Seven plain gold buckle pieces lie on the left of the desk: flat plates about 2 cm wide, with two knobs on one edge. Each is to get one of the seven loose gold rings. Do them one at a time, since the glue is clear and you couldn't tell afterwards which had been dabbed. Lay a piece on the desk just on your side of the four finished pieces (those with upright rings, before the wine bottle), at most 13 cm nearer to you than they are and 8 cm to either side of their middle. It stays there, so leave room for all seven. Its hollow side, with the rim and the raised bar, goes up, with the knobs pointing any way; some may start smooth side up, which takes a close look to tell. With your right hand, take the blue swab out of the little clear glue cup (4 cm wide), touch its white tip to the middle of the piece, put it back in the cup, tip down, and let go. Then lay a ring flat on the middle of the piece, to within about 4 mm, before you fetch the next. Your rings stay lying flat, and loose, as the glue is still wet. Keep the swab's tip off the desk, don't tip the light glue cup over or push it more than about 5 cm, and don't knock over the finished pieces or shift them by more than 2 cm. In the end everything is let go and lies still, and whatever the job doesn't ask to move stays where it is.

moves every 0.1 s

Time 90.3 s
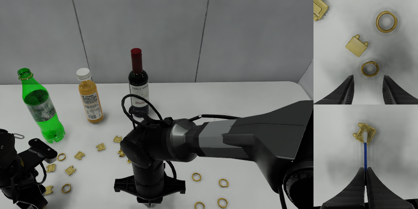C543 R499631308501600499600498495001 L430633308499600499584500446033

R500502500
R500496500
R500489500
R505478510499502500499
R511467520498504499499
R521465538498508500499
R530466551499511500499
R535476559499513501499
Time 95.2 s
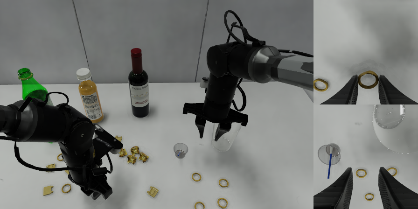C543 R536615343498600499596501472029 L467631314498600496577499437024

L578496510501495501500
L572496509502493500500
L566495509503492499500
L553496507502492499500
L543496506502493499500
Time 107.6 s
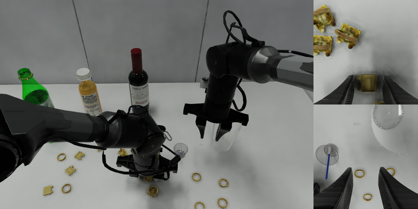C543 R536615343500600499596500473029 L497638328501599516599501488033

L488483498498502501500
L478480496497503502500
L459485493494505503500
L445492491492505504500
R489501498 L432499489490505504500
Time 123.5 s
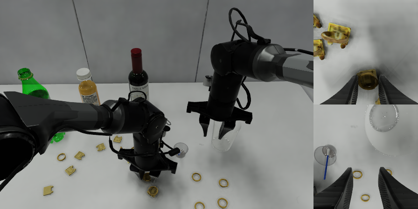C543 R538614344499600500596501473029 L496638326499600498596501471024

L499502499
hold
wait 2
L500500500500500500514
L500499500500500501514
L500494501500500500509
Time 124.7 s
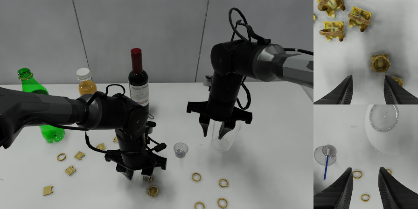C543 R538614344499600500596501473029 L490633324510599497598490484036

L457487499509461471500
L452490500516455472500
L444490501525453480500
L439489503531454488500
L440488505534461499500
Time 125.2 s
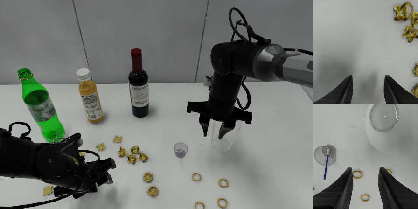C543 R538614344499600500596501473029 L467632319528589534586460533036

L456489507525474505500
L451489505526477514500
L446491501526481524500
L439491498528482534500
L442492499525486541500
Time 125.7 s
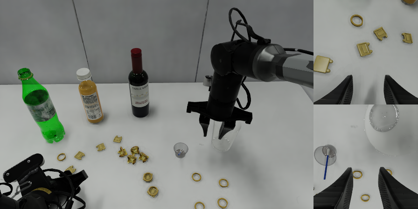C543 R538614344499600500596501473029 L446630319491572569586470542036

L447492497521489546500
L462496498515493538500
L473501498511495529500
L488504501507496515500
L497506502504497506500
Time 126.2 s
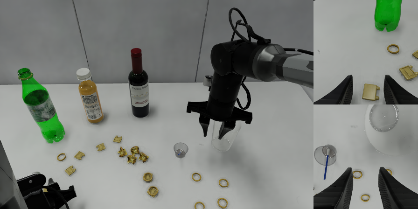C543 R538614344499600500596501473029 L432631318460548578590503544036

L501503502503498500500
L502501502
L502499502
L502499502
L503499502
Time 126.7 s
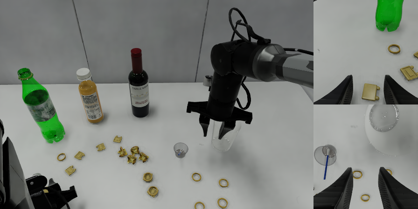C543 R538614344499600500596501473029 L432631318459546578589502546036

L503499502
L502499502
L501500501
hold
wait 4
L500503500500499500505
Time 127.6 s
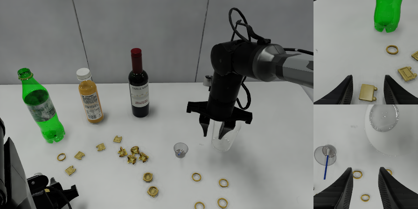C543 R538614344499600500596501473029 L433631319459546579589501546037

L500507500500499500505
L500513500
L500517500
L501517500
L502515501
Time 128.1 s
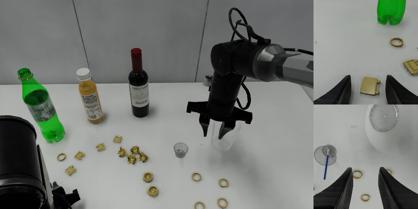C543 R538614344499600500596501473029 L432637318457546578588502548040

L502509501
L502504501
L502501501
L502501501
L502501501
hold
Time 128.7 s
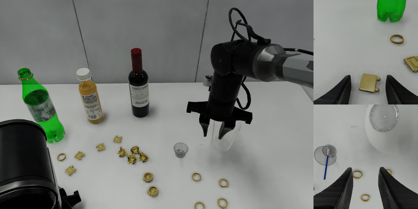C543 R538614344499600500596501473029 L433638319457546578588501547041

hold
hold
hold
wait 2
L499502500
L499504500
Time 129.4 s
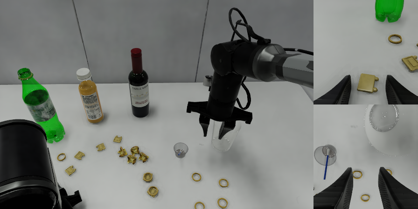C543 R538614344499600500596501473029 L433638319458545579589501546041

L499503500
L500503499
L500503499
L500503499
L500503499
L500503499
L500503499
L500503499
L500503499
L500502499499500500476
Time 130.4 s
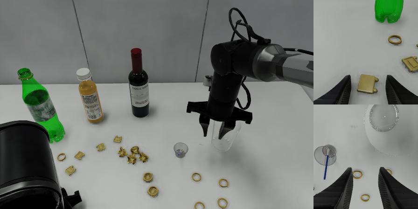C543 R538614344499600500596501473029 L433638319458544579589501546036

L500502499499500500476
L500503499499500500487
L500503499
L500502499
L500502498
L501503498
L500503499
L500496499498500500507
L500490498
L504480498497498493500
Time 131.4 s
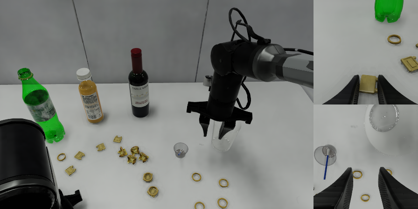C543 R538614344499600500596501473029 L434638319459547578589499547021

L506471499497496487500
L511469499496491475500
L513474498494488465500
L521485497490485456500
L528493496487485451500
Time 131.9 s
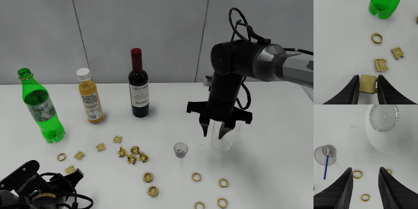C543 R538614344499600500596501473029 L442629319474566570577470557021

R491501498 L534498495483484449500
R483502496 L542498497481484448500
R467507492500501500500 L547497499477486450500
R453513490 L549496499475488452500
R448521489499503500500 L550494500473492456500
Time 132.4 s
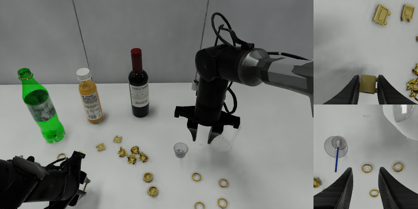C543 R529616340500600499596499473029 L460630318523589540526455586021

R448526491499503500500 L549493499472493458500
R462529495499503500500 L545496497469495463500
R474529499 L542496496470498467500
R485528501 L536496498474500472500
R491527502 L530497498477501476500
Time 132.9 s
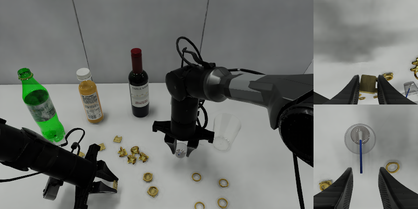C543 R518626338502600497596498472029 L478630317562578506505489599021

R494523501 L521502499484502483500
R495519499 L514506500489501489500
R496513499 L507507501495500494500
R496509499 L503506502499499497500
R496507498 L501502503
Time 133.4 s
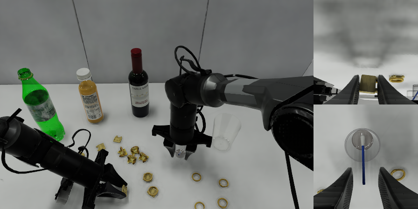C543 R518629339501600498596498471029 L482634316571570493506504600021

R497507498 L501499504
R497507498 L501498504
R497506498 L501498503
R497504498 L501497503
R498501499 L501497503
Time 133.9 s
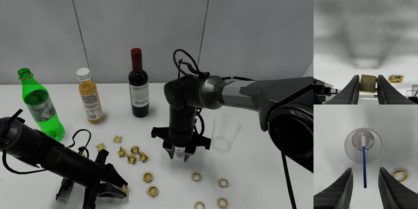C543 R517631339501600498596498471029 L482634316572570494505503600021

L500497503
L500498502
hold
hold
L499502500
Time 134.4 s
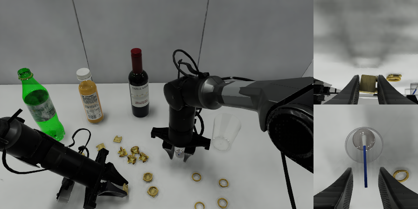C543 R517631338501600498596498471029 L483634317572569495505502600021

L499505500
L499507499
L499510498
L499512497
L498512497
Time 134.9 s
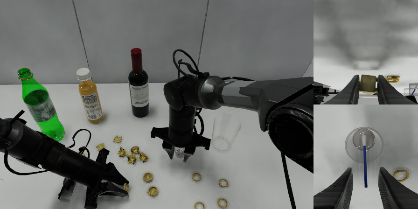C543 R517631338501600498596498471029 L483635317573569496505500600021

L498512497
L498513497
L498512497
L498510497
L498508496
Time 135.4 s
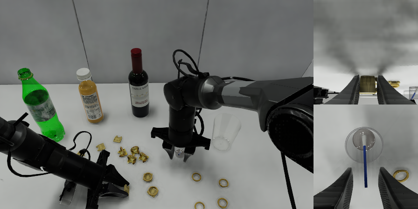C543 R517631338501600498596498471029 L483637318573568497504500600020

L498508496
L498508496
L498508496
L500500500500500500500
hold
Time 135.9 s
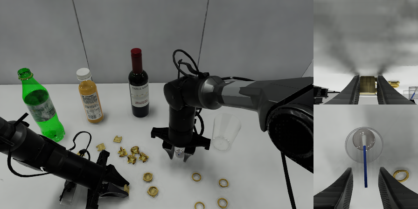C543 R517631338501600498596498471029 L483637318573568497504500600020

hold
hold
L500500500500500500514
L500500500500500500511
L500500500500500500506
L500499500
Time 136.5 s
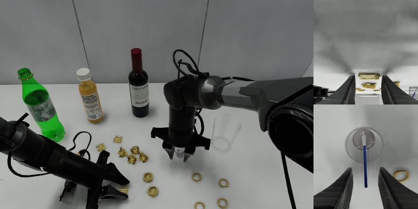C543 R517631338501600498596498471029 L483637318573568497504500600030

L500494500
L499490500
L496482501503503501500
L494474501507507502500
L489477501512514503500
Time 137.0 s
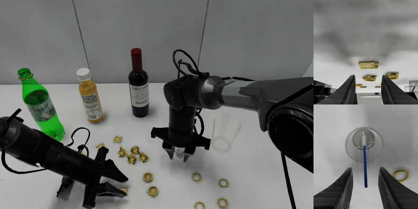C543 R517631338501600498596498471029 L482633317573569496506498600030

L484484502517518505500
L478490504522525506500
L474492506527531507500
L470494507531538509500
L467495507533542510500
